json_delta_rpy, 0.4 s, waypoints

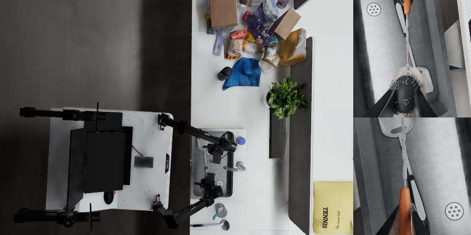R 319 -65 120, -2 42 -91, 99 -10 -7, 17. L 342 115 178, -13 -45 -88, -99 11 9, 26. Camera 67 349 2000, 2 -1 -100, 100 6 1

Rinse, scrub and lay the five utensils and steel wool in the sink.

{"right": {"position": {"x": 0.0, "y": -0.1, "z": -0.1}, "rotation": {"roll": 0.1, "pitch": 0.1, "yaw": 0.0}, "grip": 0.00}, "left": {"position": {"x": -2.0, "y": -21.4, "z": -36.1}, "rotation": {"roll": 1.7, "pitch": 4.6, "yaw": -3.0}, "grip": 0.00}}
